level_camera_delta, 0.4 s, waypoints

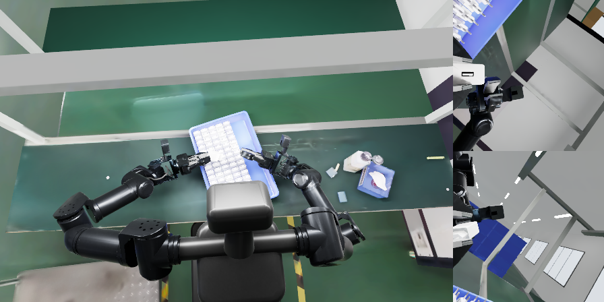R 65 1023 320, -94 -24 24, -4 79 61, 24. L -94 1028 301, 95 6 31, 28 -64 -72, 24. Camera 1250, -1 95 31, 100 1 0

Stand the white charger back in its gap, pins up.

R462499498500500500499 L500499502492491469476
